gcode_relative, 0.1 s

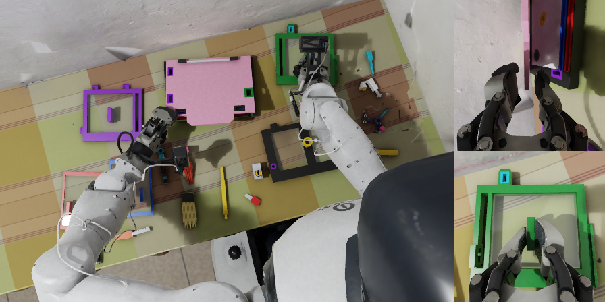R 503 -127 31, 75 -16 -64, -23 -97 -3, 11. L 432 280 84, 66 -69 -29, -34 7 -94, 20. Camera 209 171 1185, 8 -1 -100, -25 -97 -1

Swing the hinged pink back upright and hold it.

T1 G91 G1 X0.0 Y0.0 Z0.0 A0.0 B0.0 C0.0 S0.0
T2 G91 G1 X0.1 Y0.4 Z-0.1 A0.0 B0.0 C0.0 S17.7
